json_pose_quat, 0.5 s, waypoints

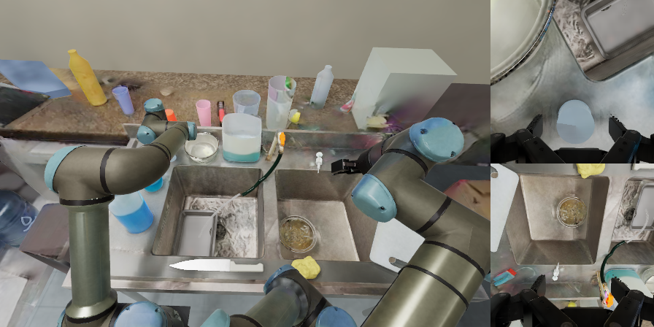R 373 -307 402, 45 3 -89, -1 100 3, 88. L 741 382 23, 0 0 -100, -87 50 0, 87. Camera -57 2 951, 63 0 -77, 3 -100 3
{"right": {"position": [0.373, -0.307, 0.402], "rotation": [0.232, -0.003, 0.973, 0.017], "gripper": 0.088}, "left": {"position": [0.741, 0.382, 0.023], "rotation": [0.001, 0.501, -0.865, -0.001], "gripper": 0.087}}

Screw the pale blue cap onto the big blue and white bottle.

{"left": {"position": [0.740, 0.382, 0.023], "rotation": [0.002, 0.500, -0.866, -0.001], "gripper": 0.007}}
